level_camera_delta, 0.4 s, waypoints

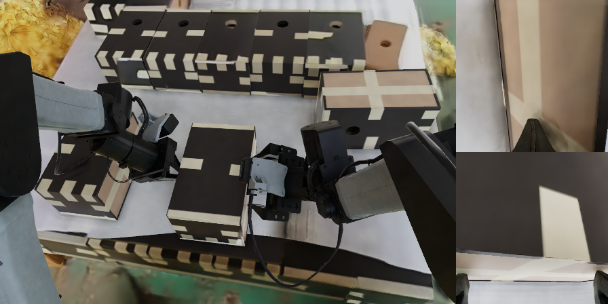R -10 588 347, -72 56 41, 16 -44 89, 89. L -162 588 377, 53 84 10, 84 -51 -15, 0. Camera 659, -9 81 58, 99 11 0

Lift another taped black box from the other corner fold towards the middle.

R531501475491508500501 L482486494500501498501
